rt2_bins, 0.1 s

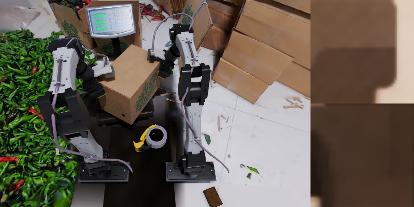R 449 -54 254, 1 52 -85, 100 0 0, 69. L 306 199 302, 12 -31 -94, -93 -36 0, 69. Camera -190 -34 934, 54 0 -84, 0 -100 0

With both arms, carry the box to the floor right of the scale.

0 121 117 137 131 125 122 75 128 113 130 126 127 121 75
